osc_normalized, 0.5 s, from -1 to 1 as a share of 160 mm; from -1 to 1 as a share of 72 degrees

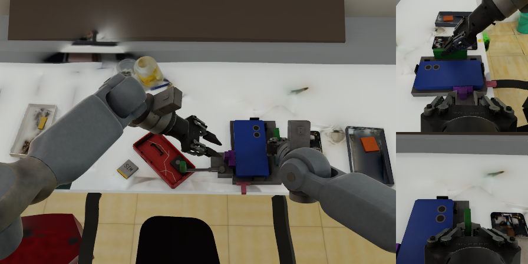R 689 -193 41, 70 0 -72, 0 -100 0, 12. L 629 -32 87, 1 -70 -71, -100 3 -4, 32. Camera 113 15 965, 54 0 -84, 1 -100 0

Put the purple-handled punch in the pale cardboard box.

[0.000, 0.000, 0.000, 0.000, 0.000, 0.000, 1.00, -0.001, -0.019, -0.009, 0.000, 0.000, -0.002, 0.38]
